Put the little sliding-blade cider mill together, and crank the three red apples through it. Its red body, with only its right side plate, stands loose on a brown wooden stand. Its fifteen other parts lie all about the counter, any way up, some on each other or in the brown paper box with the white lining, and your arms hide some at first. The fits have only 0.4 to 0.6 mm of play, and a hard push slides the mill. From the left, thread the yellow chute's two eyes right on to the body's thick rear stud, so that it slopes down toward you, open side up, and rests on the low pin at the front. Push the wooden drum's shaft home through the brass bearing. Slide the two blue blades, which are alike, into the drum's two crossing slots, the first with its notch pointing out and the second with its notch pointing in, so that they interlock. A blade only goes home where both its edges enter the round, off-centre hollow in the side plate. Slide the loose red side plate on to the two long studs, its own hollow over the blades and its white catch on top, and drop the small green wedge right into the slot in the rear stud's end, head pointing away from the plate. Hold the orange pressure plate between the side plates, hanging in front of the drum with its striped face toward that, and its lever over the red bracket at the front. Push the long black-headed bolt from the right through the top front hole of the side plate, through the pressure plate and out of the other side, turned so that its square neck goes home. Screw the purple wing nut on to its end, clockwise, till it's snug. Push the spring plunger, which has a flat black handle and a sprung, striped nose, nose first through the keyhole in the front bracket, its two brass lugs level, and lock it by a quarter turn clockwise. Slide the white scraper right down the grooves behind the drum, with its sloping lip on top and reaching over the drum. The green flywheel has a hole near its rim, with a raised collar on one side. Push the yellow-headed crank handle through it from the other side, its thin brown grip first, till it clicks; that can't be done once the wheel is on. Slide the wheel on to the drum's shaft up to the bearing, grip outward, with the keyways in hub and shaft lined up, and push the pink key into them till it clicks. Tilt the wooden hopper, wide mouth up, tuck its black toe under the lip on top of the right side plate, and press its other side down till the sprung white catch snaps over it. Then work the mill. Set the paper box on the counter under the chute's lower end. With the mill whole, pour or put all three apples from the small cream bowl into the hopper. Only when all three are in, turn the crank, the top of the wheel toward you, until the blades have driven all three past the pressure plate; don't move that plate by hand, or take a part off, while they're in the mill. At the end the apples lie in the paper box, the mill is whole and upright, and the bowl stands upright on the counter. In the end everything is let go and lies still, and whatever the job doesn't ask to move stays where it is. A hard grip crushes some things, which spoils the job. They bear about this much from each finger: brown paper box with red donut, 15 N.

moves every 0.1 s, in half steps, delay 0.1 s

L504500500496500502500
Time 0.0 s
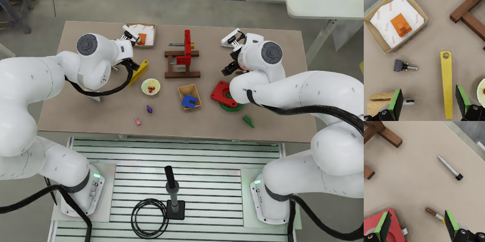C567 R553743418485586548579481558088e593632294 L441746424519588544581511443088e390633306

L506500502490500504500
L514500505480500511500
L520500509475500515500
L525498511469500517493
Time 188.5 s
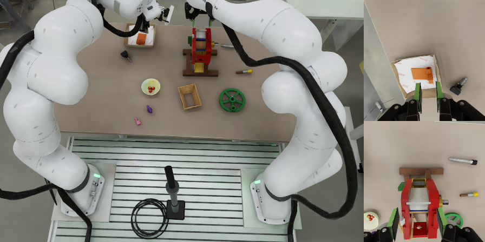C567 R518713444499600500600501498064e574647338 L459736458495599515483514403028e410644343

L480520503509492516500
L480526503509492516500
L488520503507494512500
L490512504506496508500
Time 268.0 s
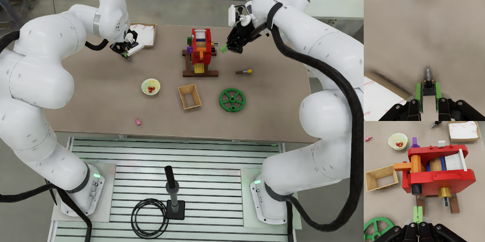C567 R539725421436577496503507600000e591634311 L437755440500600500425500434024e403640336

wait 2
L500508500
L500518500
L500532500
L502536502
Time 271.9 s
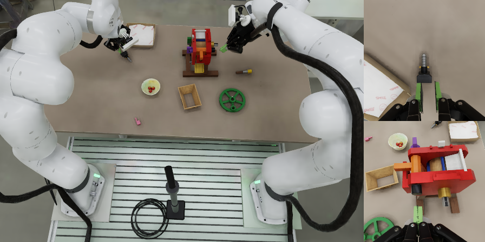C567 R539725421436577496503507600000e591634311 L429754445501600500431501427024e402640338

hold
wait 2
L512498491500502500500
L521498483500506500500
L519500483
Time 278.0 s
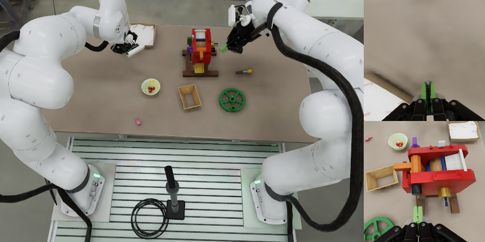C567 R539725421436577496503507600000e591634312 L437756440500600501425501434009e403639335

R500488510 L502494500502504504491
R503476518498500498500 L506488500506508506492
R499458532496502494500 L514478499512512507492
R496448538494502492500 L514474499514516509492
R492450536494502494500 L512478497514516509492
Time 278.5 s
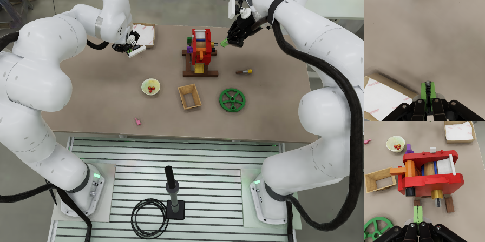C567 R539717427438578496504509600000e591634314 L439752440495599509419501442009e402638333

R480454533494502492514 L512478499514514509492
R472456533496504490505 L514478499515516511492
R461450532496504490500 L516474497515518511492
R457454526494504492504 L516474499515516511492
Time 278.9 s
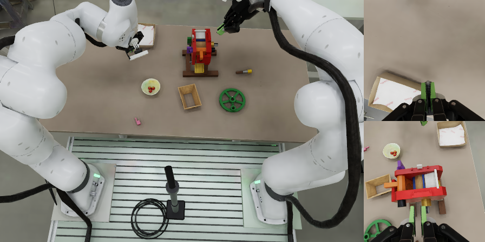C567 R533707434442581494507512599005e589636320 L442747440489597520412500452009e401637328

R453462524494504492509 L512474499516516509492
R447464523496504490506 L514474499516518509492
R443464517498506490508 L516474497516518509492
R443466513498508492509 L514476499515516511492
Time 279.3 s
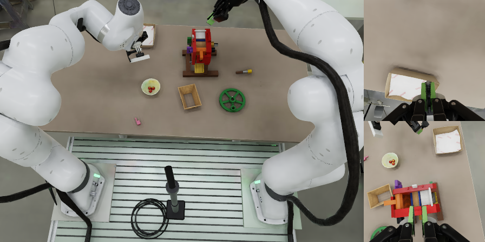C567 R522699438446584494512515598016e587638326 L446741440486593533407499464009e399635324

R440470511498508492507 L514476501515516511492
R438472509498508492500 L516474501517516511492
R438470507500508490500 L514472499517518511492
R440470503500508490500 L514474497517518511492
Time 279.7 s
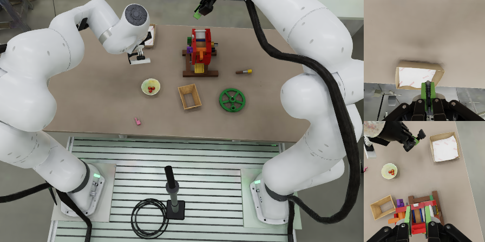C567 R510693439450586495517516597023e583640329 L449737441484589543403495475009e398635322

R440468501500510492500 L514474499516516509492
R440468499500512492500 L514476499516516509492
R442466499500512490500 L516474499514518509492
R440470495500512490500 L518468501519522513492
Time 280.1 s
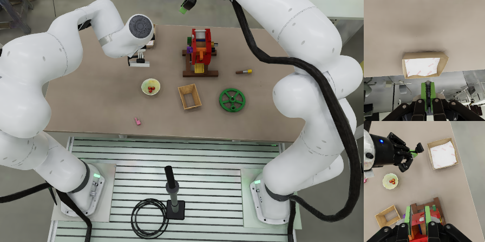C567 R496686439455589499527514595023e578643333 L453730441484581557401489488009e396634318

R440474497500512490500 L522462501523524515492
R460494498502508494500 L524460499525524515492
R478508499 L522460499523526515492
R500512504 L520460501523526515492
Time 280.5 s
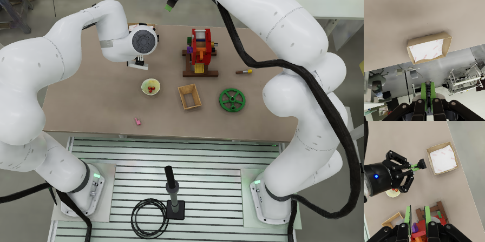C567 R486684438459591501532513594023e574646336 L458723441487570570402479503009e394633314

R502504502 L522462501525526515492
L524462501525526515492
L524462501525526515492
L522460501523526515492
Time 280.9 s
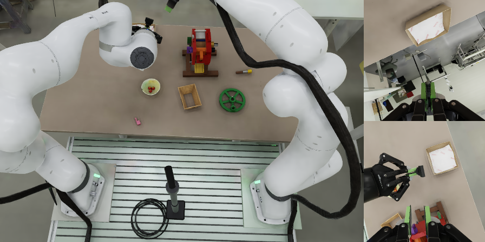C567 R487685438459591502533513594023e574645335 L463715441495556583407466517009e393633311

L522458501523526515492
L524460501523526515492
L522462501523524513492
L514478501514514507492
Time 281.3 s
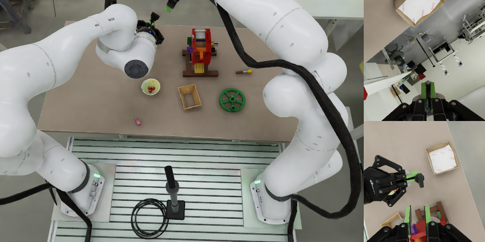C567 R487685438459591502533513594023e574645335 L469706441508540591418451529009e391633309

L510482502512512507492
L510480502510514510492
L512478499512514505492
L508482502508510504492
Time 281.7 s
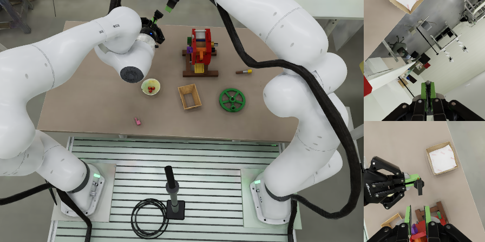C567 R487685438459591502533513594023e574645335 L471702441514534593423445532009e391633308

L506490502506506504492
L506488502506506504492
L508486502508508506492
L508486500508508506492
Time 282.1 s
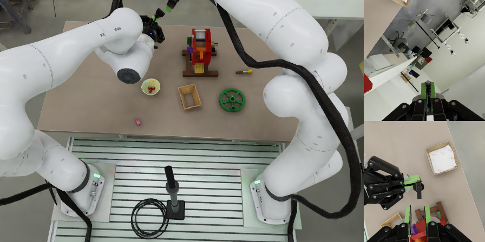C567 R487685438459591502533513594023e574645335 L473700441518530594427441533009e390633307

L506488500506506504492
L504492500
hold
hold
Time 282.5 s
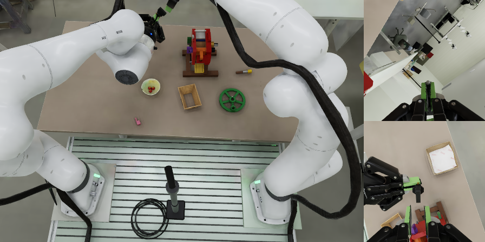C567 R487685438459591502533513594023e574645335 L474698441521527594429438534009e390633307

hold
R498506500
R496510500
R492520500
R490522500
R490522500
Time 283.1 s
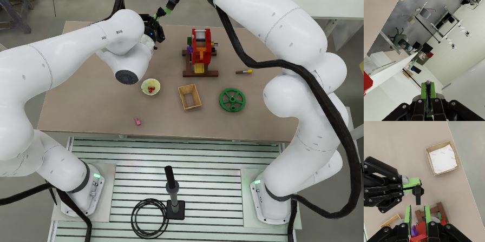C567 R486687438459591502533513594023e574645335 L474698441521527594429438534009e390633307

R492516502
R494514502
R492514502
R492514500
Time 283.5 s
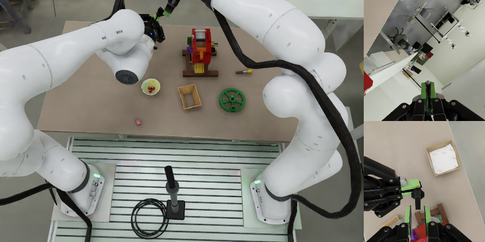C567 R484691438459591502533513594023e574645335 L474698441521527594429438534009e390633307

R492510500
R494508502
R496504502
R498504502
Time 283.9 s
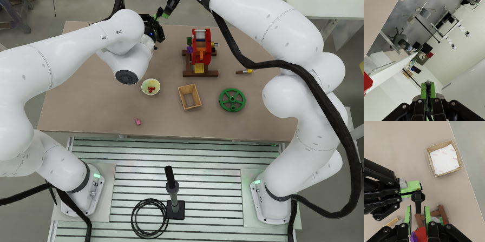C567 R483693438459591502533513594023e573646335 L474698441521527594429438533009e390633307

R498502500498500500477
R498500500498500500477
R498500500498500500481
R498498502500500502491
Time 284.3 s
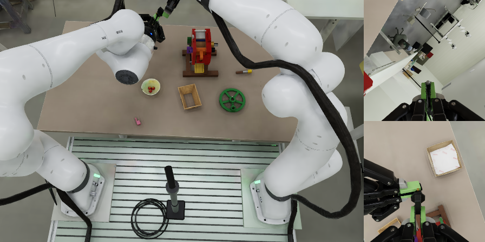C567 R483693438459591501533513594009e573646336 L474698441521527594429438533009e390633307

R498500500500500502492
R500500500500500502492
hold
hold
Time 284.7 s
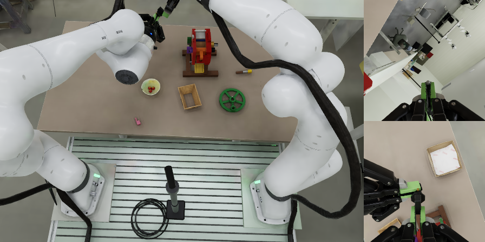C567 R483693438459591501533513594009e573646336 L474698441521527594429438533009e390633307

hold
hold
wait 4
L500500500500500500517
L500500500500500500517
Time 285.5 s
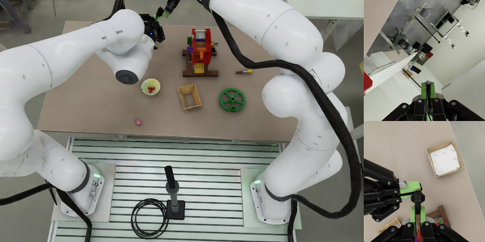C567 R483693438458591501533513594009e573646335 L474698441521527594429438533009e390633307

L500500500500500500517
L498500502500500500508
hold
hold
